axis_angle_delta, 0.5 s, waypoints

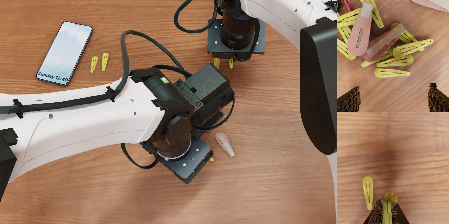R 445 -84 42, 18 1 -98, 1 -100 0, 11. L 218 7 43, 7 -6 -100, -60 -80 1, 63. Camera -6 -24 699, 44 8 -90, 7 -100 -6

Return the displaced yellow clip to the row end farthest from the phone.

right position: 0.1 0.0 -1.0; rotation: -0.69 0.72 -0.02 0.5; gripper: 0.0
left position: 1.0 -0.8 -1.1; rotation: 0.22 -0.44 -0.87 0.5; gripper: 5.3
